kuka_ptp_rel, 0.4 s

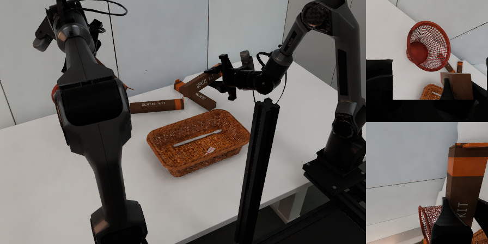R joints 15 113 -35 -1 -52 91, 409 -158 181, 87 34 -35, -34 -9 -94, 35. L joints -16 86 -81 -10 52 -41, 397 217 361, 61 -25 -75, 37 -75 55, 24. Camera -431 415 829, 67 -38 -63, -49 -87 0

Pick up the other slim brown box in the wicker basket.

R: GRIP(30.1)
L: PTP_REL {A1 1.58, A2 9.89, A3 -12.91, A4 5.80, A5 3.52, A6 4.73}
L: GRIP(20.4)
